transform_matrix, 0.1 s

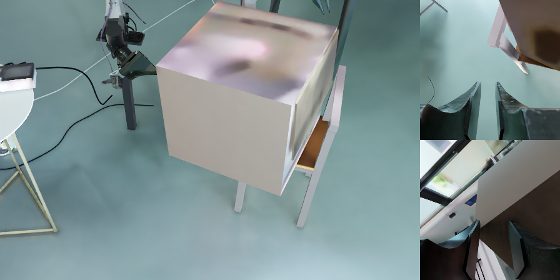R 490 -14 814, 59 76 -28, -60 18 -78, 37. L 49 598 865, 81 37 -46, 17 -89 -42, 19. Camera 1708 303 1802, -68 -6 -73, -12 99 4
right matrix: 0.540 -0.600 0.590 0.490 -0.626 0.181 0.758 -0.014 -0.562 -0.779 -0.278 0.814; gripper: 0.037
left matrix: 0.562 0.170 0.810 0.049 -0.264 -0.891 0.370 0.598 0.784 -0.422 -0.455 0.865; gripper: 0.019

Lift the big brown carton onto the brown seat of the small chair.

right matrix: 0.575 -0.577 0.580 0.488 -0.616 0.162 0.771 -0.011 -0.539 -0.800 -0.262 0.821; gripper: 0.077
left matrix: 0.561 0.169 0.810 0.049 -0.265 -0.891 0.369 0.598 0.784 -0.421 -0.455 0.865; gripper: 0.020
